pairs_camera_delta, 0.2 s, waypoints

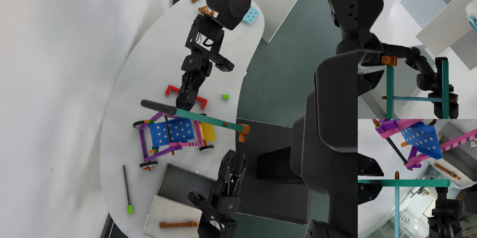R 15 -28 682, -32 95 -2, 55 17 -82, 12. L 160 100 653, 26 -97 -3, -79 -19 -58, 32. Camera 963, 0 -24 -97

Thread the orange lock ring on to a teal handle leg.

R: position x=+0 y=+0 z=-1 rotation rx=-0.2 ry=+0.1 rz=-0.2 grip=-12 | L: position x=+4 y=-8 z=+2 rotation rx=+0.2 ry=+0.1 rz=-0.3 grip=-4
